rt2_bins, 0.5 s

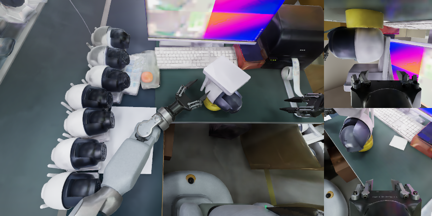R 415 -311 126, 37 47 -81, 79 -62 0, 46. L 489 24 145, 63 -77 14, 78 63 -6, 71. Camera 146 191 749, 38 0 -93, 0 -100 0

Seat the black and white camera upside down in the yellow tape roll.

0 128 128 128 128 128 128 139 112 147 133 128 128 128 74
